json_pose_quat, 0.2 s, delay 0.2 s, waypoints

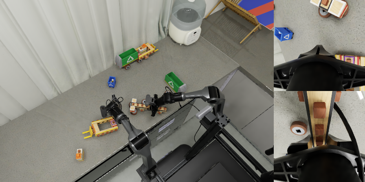R 319 54 76, 36 36 -86, -71 70 -1, 31. L 425 245 130, 41 -29 -86, -84 26 -48, 0. Camera -135 486 1302, 43 -30 -85, -58 -81 0
{"right": {"position": [0.319, 0.054, 0.076], "rotation": [0.245, -0.373, 0.889, 0.098], "gripper": 0.031}, "left": {"position": [0.425, 0.245, 0.130], "rotation": [0.088, -0.557, 0.789, -0.245], "gripper": 0.000}}

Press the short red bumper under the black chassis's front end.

{"right": {"position": [0.316, 0.049, 0.102], "rotation": [0.241, -0.376, 0.889, 0.101], "gripper": 0.000}, "left": {"position": [0.392, 0.245, 0.130], "rotation": [0.144, -0.568, 0.772, -0.245], "gripper": 0.053}}
